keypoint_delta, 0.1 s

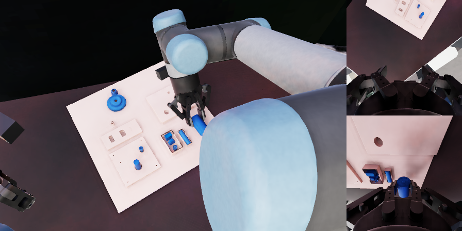R 67 689 371, 27 86 -43, 84 1 54, 31. L -280 464 112, 0 100 -3, 87 -2 -49, 85. Camera 753, 0 88 48, 100 0 0

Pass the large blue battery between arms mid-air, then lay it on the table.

R500484501525500518473500484 L500500500
